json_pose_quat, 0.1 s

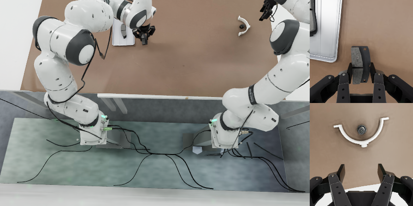R 632 -613 130, 0 0 -100, 98 -22 0, 65. L 503 105 49, 2 3 -100, 26 -97 -2, 39. Camera -230 24 1069, 29 0 -96, 3 -100 1
{"right": {"position": [0.632, -0.613, 0.130], "rotation": [0.001, -0.780, -0.626, -0.001], "gripper": 0.065}, "left": {"position": [0.503, 0.105, 0.049], "rotation": [0.014, -0.991, -0.130, -0.013], "gripper": 0.039}}

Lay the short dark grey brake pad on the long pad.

{"right": {"position": [0.632, -0.613, 0.129], "rotation": [0.002, -0.780, -0.626, -0.001]}, "left": {"position": [0.512, 0.139, 0.063], "rotation": [-0.001, -0.993, -0.121, 0.001], "gripper": 0.000}}
